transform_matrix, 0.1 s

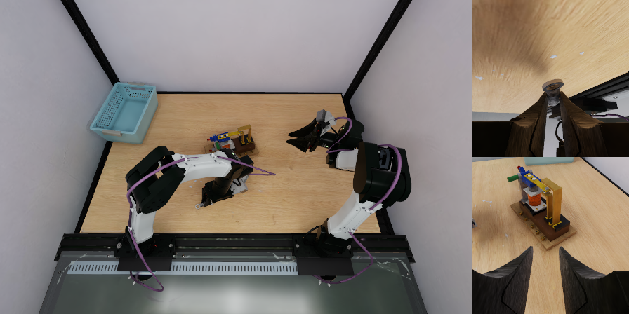R 362 -210 168, 30 95 1, 95 -30 -3, 30. L 153 105 40, -14 26 -96, -91 -42 2, 13. Camera -119 -3 849, 50 0 -86, 0 -100 0
right matrix: 0.024 0.955 0.297 0.362 -0.019 -0.296 0.955 -0.210 1.000 -0.029 0.011 0.168; gripper: 0.030
left matrix: 0.396 -0.908 -0.136 0.153 -0.871 -0.419 0.257 0.105 -0.290 0.017 -0.957 0.040; gripper: 0.013

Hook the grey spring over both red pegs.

right matrix: 0.023 0.955 0.297 0.362 -0.018 -0.296 0.955 -0.210 1.000 -0.027 0.011 0.168
left matrix: 0.394 -0.912 -0.117 0.155 -0.880 -0.410 0.240 0.102 -0.267 0.008 -0.964 0.055; gripper: 0.000
